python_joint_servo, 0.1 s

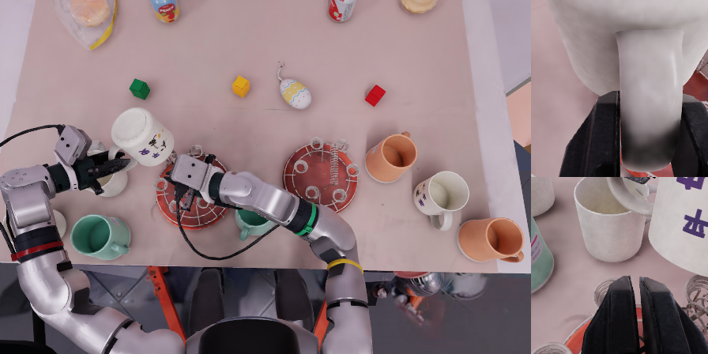R joints -78 -15 44 10 57 45 12, 321 162 171, 27 88 -39, 96 -29 1, 4. L joints -69 75 -45 49 -52 32 -81, 359 258 173, 47 -70 -53, -68 -67 30, 19. Camera 137 -5 853, 26 -3 -97, -2 -100 2
right.servo_j([-1.363, -0.265, 0.760, 0.171, 0.993, 0.792, 0.210])
right.gripper.move(0.004)
left.servo_j([-1.207, 1.305, -0.794, 0.853, -0.909, 0.562, -1.406])
left.gripper.move(0.019)

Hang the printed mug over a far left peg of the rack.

right.servo_j([-1.362, -0.270, 0.765, 0.192, 1.007, 0.825, 0.210])
left.servo_j([-1.161, 1.308, -0.787, 0.822, -0.943, 0.545, -1.373])
left.gripper.move(0.000)
